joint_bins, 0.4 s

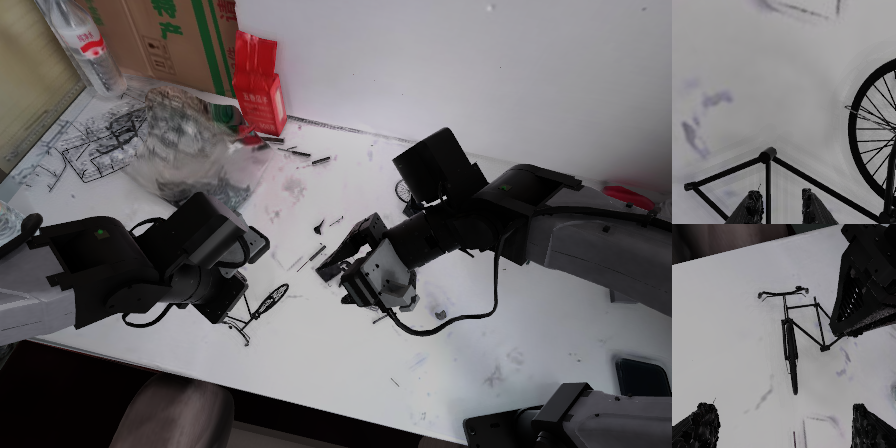R joints 30 86 59 -37 -47 -96, 225 -130 151, -11 78 -62, 73 49 48, 54. L joints -55 116 86 -40 -3 -9, 269 24 58, 22 -26 -94, -73 -69 1, 18. Camera 78 -73 576, 48 -14 -87, -15 -99 7

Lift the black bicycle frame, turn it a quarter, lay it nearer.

128 128 128 128 128 128 145 128 133 128 128 128 129 48
